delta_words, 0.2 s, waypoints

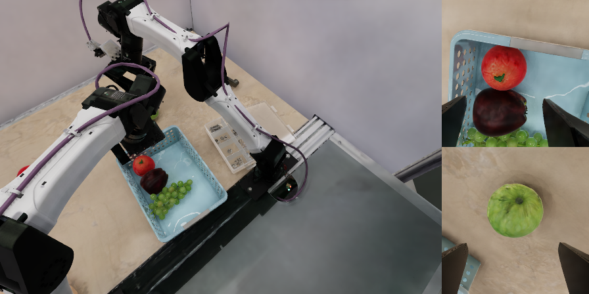R -264 569 533, -33 94 -11, 25 20 95, 88. L -226 552 298, -42 85 32, 73 10 68, 72. Camera 689, 0 88 48, 100 0 0

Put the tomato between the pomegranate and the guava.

R right 4 down 8 near 2 tipnear 1 tipright 1 L left 7 down 3 away 4 ccw 1 tipleft 3 close 1
